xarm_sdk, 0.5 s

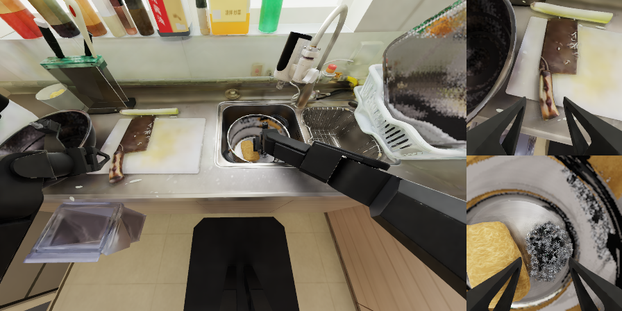R 607 -139 20, 26 -9 -96, -3 -100 9, 76. L 416 456 264, 58 12 -81, 20 -98 0, 61. Base. Camera 219 24 615, 50 1 -86, -1 -100 -1
right.set_servo_cartesian([606.6, -139.4, 20.4, 174.7, -15.5, -0.3])
right.set_gripper_position(649)
left.set_servo_cartesian([416.0, 455.8, 264.3, 179.7, -36.0, 11.8])
left.set_gripper_position(520)
base.move(0.0, 0.0, 0.0)

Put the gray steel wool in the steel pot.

right.set_servo_cartesian([580.1, -145.4, 82.6, 175.3, -13.7, -2.4])
right.set_gripper_position(665)
left.set_servo_cartesian([438.3, 452.2, 231.2, 180.3, -36.6, 10.8])
left.set_gripper_position(522)
base.move(0.0, 0.0, 0.1)
